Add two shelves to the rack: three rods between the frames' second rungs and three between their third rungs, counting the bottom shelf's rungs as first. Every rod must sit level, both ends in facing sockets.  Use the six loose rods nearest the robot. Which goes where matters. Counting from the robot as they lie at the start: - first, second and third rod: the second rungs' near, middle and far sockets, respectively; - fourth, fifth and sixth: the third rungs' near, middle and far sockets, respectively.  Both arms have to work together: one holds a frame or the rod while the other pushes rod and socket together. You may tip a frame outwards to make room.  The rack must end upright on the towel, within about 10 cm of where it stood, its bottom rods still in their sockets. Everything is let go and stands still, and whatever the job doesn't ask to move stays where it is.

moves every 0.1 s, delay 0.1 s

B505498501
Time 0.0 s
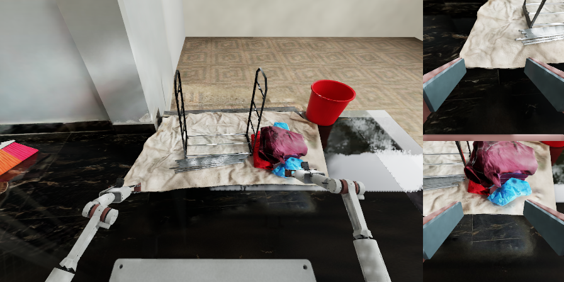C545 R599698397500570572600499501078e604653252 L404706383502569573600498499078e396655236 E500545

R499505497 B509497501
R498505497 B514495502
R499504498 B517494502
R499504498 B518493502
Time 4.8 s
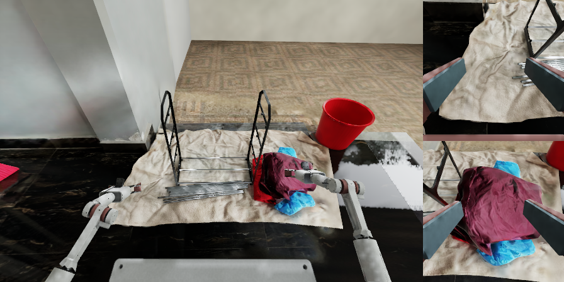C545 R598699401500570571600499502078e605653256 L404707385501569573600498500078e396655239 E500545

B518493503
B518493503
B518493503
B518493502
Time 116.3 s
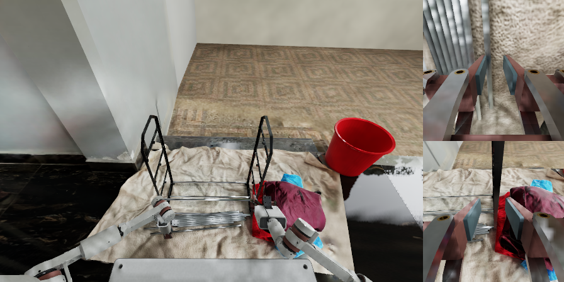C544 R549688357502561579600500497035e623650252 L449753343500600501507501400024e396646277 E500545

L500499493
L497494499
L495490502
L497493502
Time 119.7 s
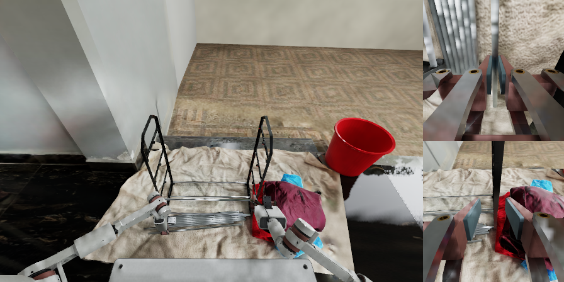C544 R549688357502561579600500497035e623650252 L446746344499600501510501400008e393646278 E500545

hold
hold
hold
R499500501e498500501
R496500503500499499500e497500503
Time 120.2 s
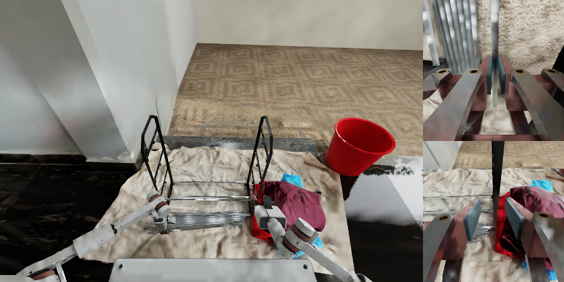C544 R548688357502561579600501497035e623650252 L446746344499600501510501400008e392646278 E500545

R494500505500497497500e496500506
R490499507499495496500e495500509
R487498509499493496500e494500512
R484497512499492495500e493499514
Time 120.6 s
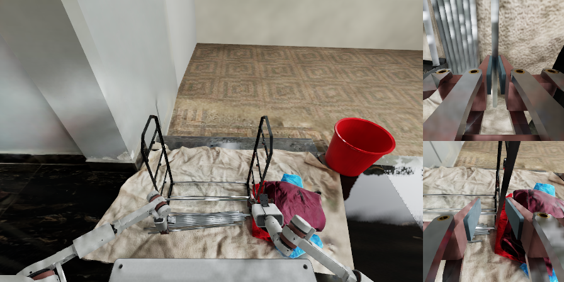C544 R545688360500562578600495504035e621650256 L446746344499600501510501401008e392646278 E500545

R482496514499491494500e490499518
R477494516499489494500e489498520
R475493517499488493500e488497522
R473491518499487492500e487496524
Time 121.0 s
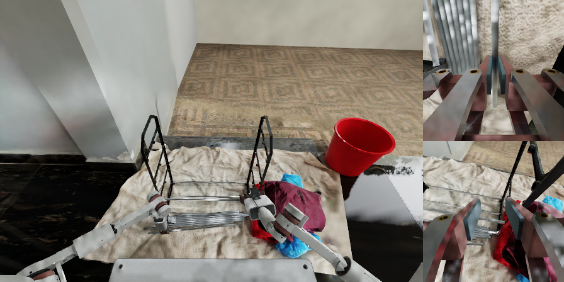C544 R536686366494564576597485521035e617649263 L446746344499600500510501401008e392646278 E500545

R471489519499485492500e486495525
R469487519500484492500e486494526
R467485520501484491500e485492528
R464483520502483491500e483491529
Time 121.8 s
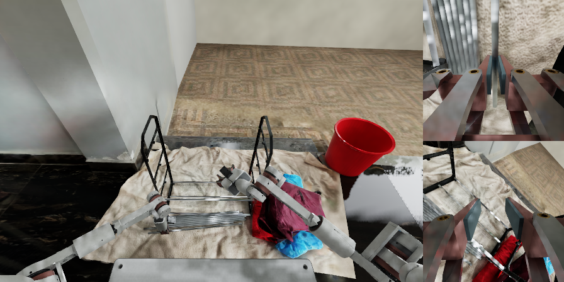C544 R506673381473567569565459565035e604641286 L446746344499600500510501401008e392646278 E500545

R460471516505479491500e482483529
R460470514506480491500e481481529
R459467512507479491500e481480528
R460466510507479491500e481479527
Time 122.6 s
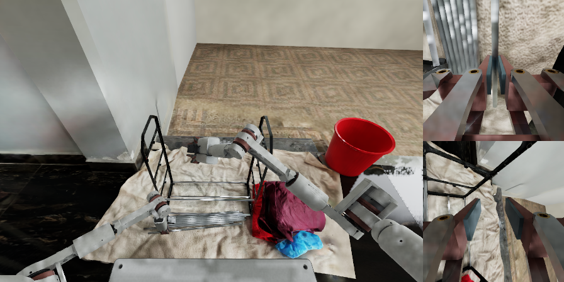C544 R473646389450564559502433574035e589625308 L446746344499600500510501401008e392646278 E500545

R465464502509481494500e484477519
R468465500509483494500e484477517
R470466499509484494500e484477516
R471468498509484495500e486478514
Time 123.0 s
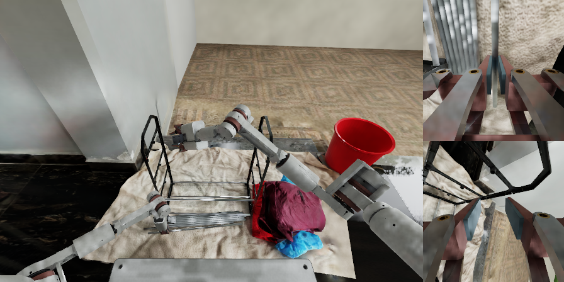C544 R459632388441562552476425561035e582615315 L446746344499600500510501401008e392646278 E500545

R473469497509485496500e487480512
R476471496509487496500e488481510
R478474496508488497500e489482509
R481477496507489497500e490484508
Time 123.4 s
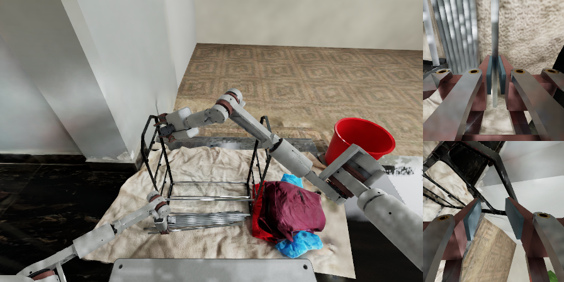C544 R449620387434559547460420544035e577608320 L446746344499600500510501401008e392646278 E500545

R484480496506491497500e491486506
R486483496506493498500e493488505
R490486497505494499500e495491504
R493490498503496499500e496493503
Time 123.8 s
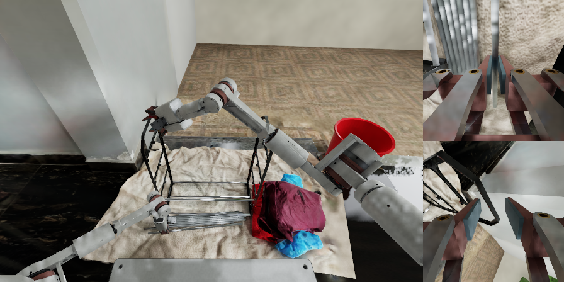C544 R443613385431557544453418532035e574603322 L446746344499600500510501401008e392646278 E500545

R496495499e496495502
R498498499e498498501
hold
hold
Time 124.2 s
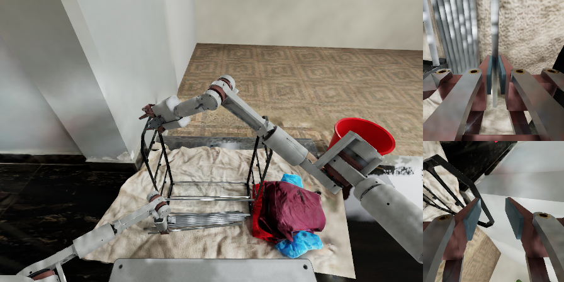C544 R442611385430557544452418531035e574602323 L446746344499600500510501401008e392646278 E500545

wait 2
R500500500500499500465
R500500500500499500465
R500500500500500500478
hold
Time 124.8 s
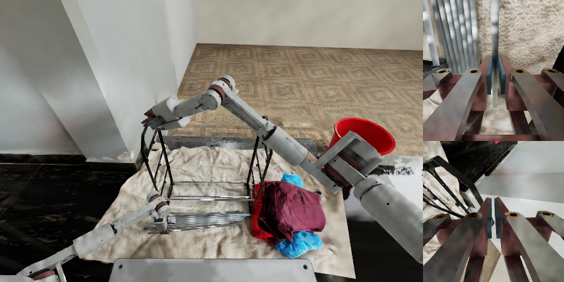C544 R442611385430557543452418530000e574601323 L446746344499600500510501401008e392646278 E500545

hold
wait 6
L502497499e500501498
L508488499502500500493e501503493
L514475499505500499493e502506486
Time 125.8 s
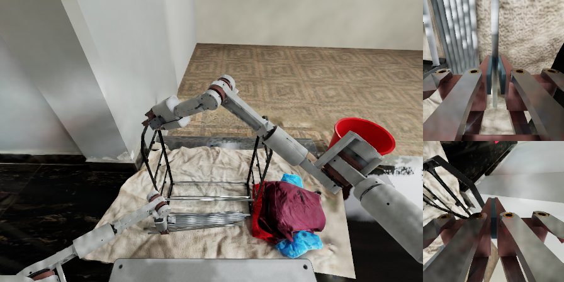C544 R442611385430557543452418530000e574601323 L447744344499600502510502401008e393646276 E500545

L518463497507499499493e503508480
L518454496509498499493e504509477
L515446496510496498493e504510474
L508442494510493497493e505509472
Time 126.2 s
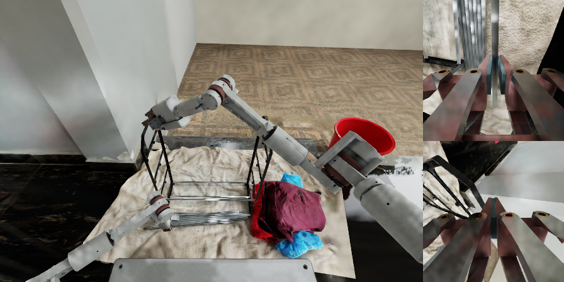C544 R442611385430557543452418530000e574601323 L453724343500599514513514402008e394650268 E500545

L501441494510491497493e505509472
L495445492509491497493e505507475
L491453492508491497493e504505478
L490465493506492497493e503504483
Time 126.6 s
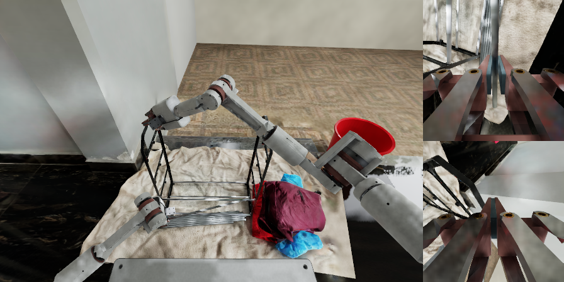C544 R442611385430557543452418530000e574601323 L451701340500596528527527408008e396653258 E500545

L494479495503495498493e502502490
L498492497e502501497
L500499499
hold
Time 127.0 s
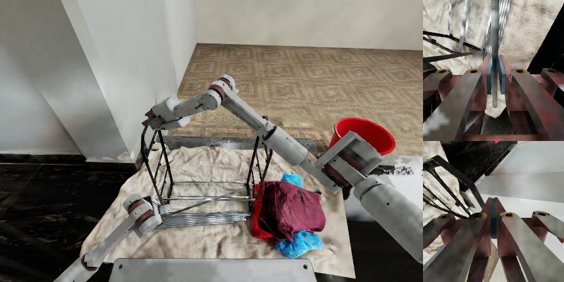C544 R442611385430557543452418530000e574601323 L450696339501595531532529410008e396653255 E500545

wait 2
L503500509501497499493e502499506
L509501530504491497493e504497519
L516501553508484494493e506493533
L519499568510480492493e508489542
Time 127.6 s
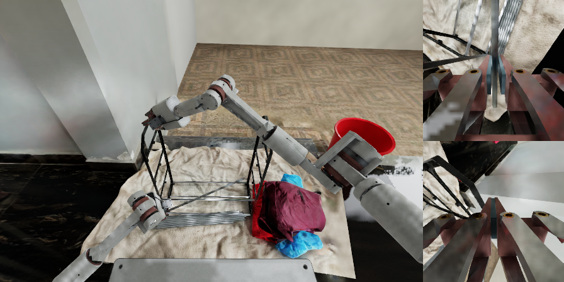C544 R442611385430557543452418530000e574601323 L453696351501593537546532417008e398652262 E500545

L518496570509480492493e509487544
L514494561508483492493e509487538
L508495540505490495493e505491524
L503498515502497498493e502496510
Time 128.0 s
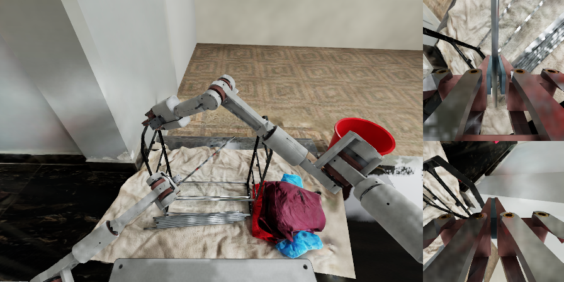C544 R442611385430557543452418530000e574601323 L460695375501588547568534435008e400648275 E500545

L501499503
hold
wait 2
L502502504500501501493e502499502
L506508513501505503493e506497507
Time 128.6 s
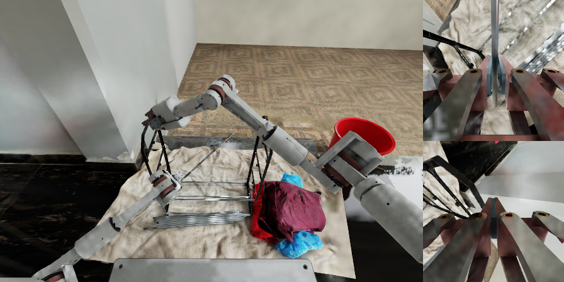C544 R442611385430557543452418530000e574601323 L460695376501588548568534435008e402647278 E500545

L511515525503510506493e510495513
L514521533504513508493e513492517
L515524537504515509493e515490520
L514524536503516510493e516489521
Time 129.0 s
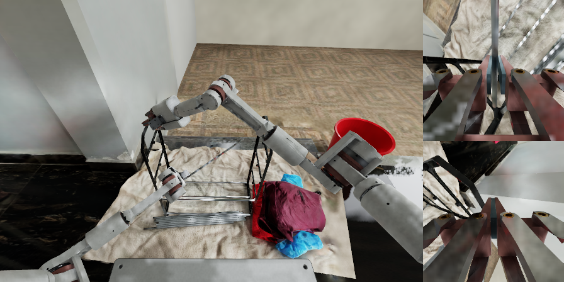C544 R442611385430557543452418530000e574601323 L466704389501586552551544426008e406644283 E500545

L512521531503515509493e515489519
L509516524503511507493e512491514
L504510514501507505493e508494509
L502503506500503502493e503497504
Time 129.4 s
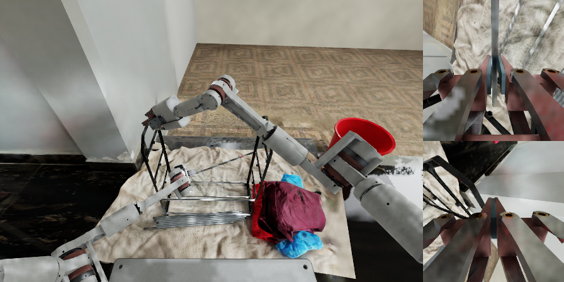C544 R442611385430557543452418530000e574601323 L469711399501584554531551420008e410641289 E500545

L500500502
hold
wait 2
R498502505
R497505511
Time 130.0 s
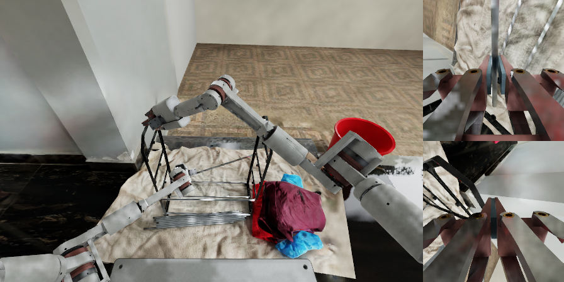C544 R442612386430557543452418530000e572602322 L470711400501584555530552420008e411640289 E500545

R497507512e484510490
R496506511e482513487
R495505506
R497505506
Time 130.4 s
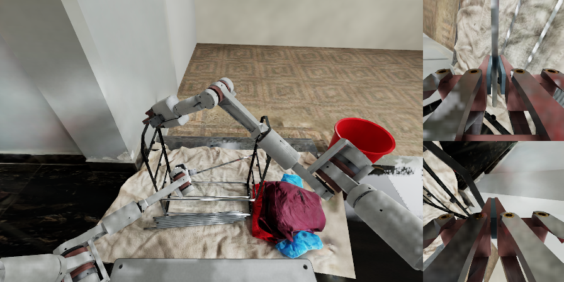C544 R440614390430557543452418530000e568605319 L470711400501584555530552420008e411640289 E500545

R498506507e489506492
R498505507e486507491
R497505505
R497505505
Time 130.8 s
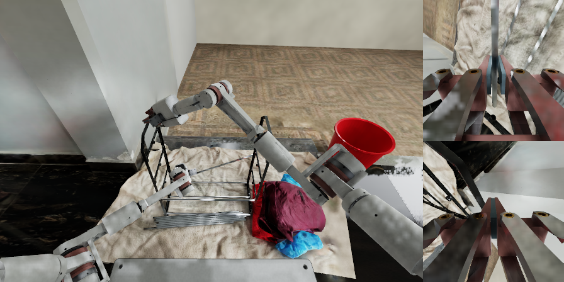C544 R439616393430557544452418530000e564606317 L470711400501584555530552420008e411640289 E500545

R498504505
R499504503e492505493
R500505501e492508491
R500506499
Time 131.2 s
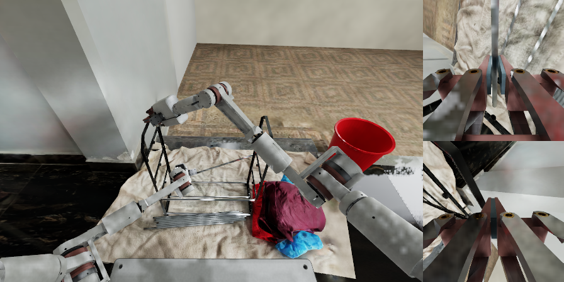C544 R439617395430556544452417530000e563607316 L470711400501584555531552420008e411640289 E500545

R500505499
R500504500
R501503500
R502504499e496506494
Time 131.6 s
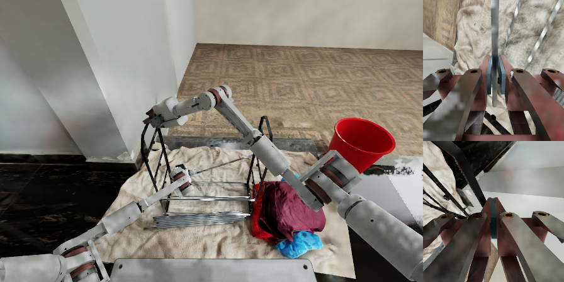C544 R439618395429556544453417530000e562609314 L470711400501584555531552420008e411640289 E500545

R502505499e495507493
R501505498
R501505498
R502506499
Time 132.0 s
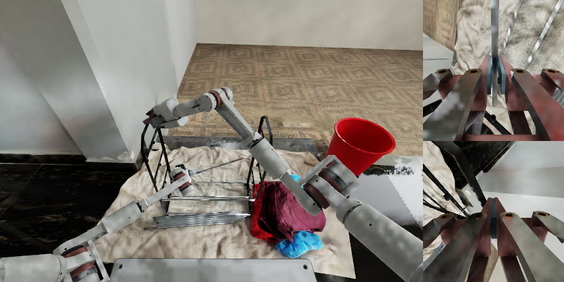C544 R439618394429555544453416529000e561611313 L470711400501584555531552420008e411640289 E500545

R502506499
R502507499
R503508499
R503508498
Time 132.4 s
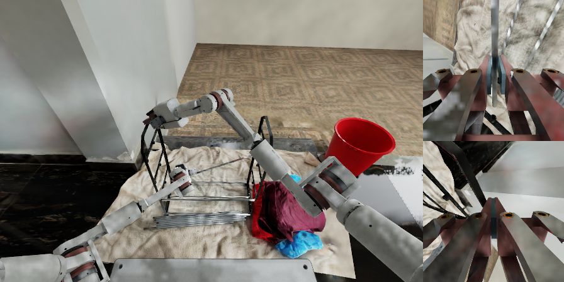C544 R439618394428554544454416529000e561611312 L470711400501584555531552420008e411640289 E500545

R502507498
R501506499e496502496
R501505499e496502497
R501505499
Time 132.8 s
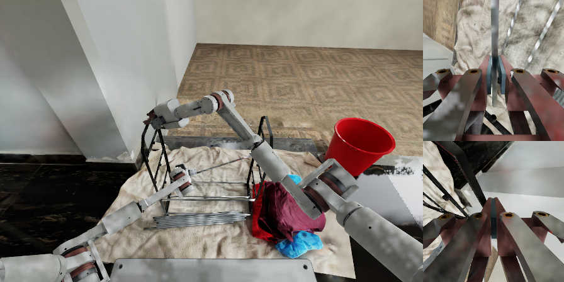C544 R439618394428554544454416529000e561612312 L470711400501584555531552420008e411640289 E500545

R502506499
R502506499
R501506499
R501505499
R502505499
R502506499
R501506499
R501506499
R502505499
R502506500 L497500499
R501506499 L494501498
R501506499 L494502497
R502505499 L495502497
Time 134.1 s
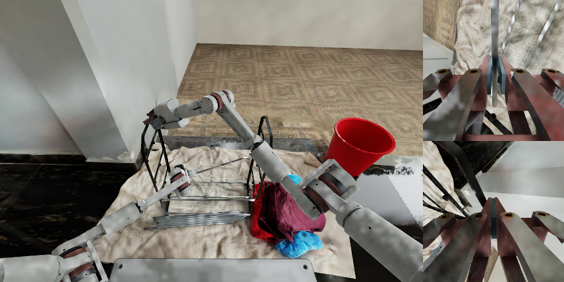C544 R439618394428554544454416528000e561612312 L468711399501584555531552420008e410641289 E500545

R502505499 L495501498
R501506499 L495501498
R501506499 L495501498
R502506499 L496502498
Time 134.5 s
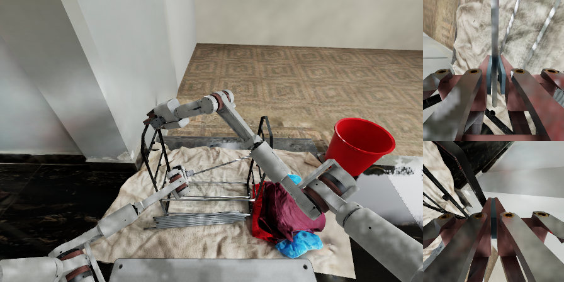C544 R439618394428554544454416528000e561612312 L466712398501584555531552420008e408641288 E500545

R502506499 L496501499
R501505500 L496501499
R501505499 L497501499
R502506499 L498501498
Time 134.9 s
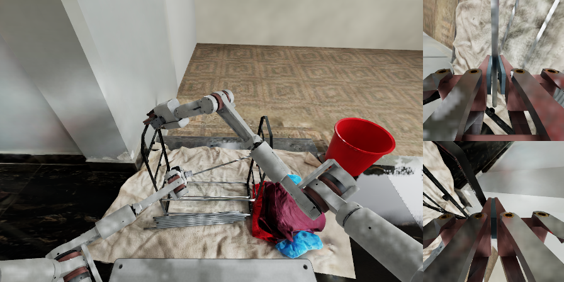C544 R439618394428554544454416528000e561612312 L465712398501584554531551420008e407642287 E500545

R502506499 L497501498
R501506499 L497501499
R501505499 L496501498
R502505499 L496501498
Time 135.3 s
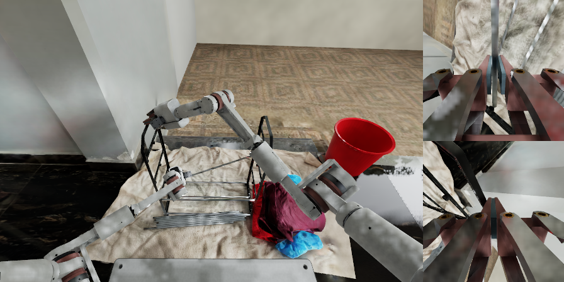C544 R439618394428554544454416528000e561612312 L464712397501584555531552420008e406642286 E500545

R502506500 L496501498
R501506500 L497501499
R502506499 L498501499
R502505499
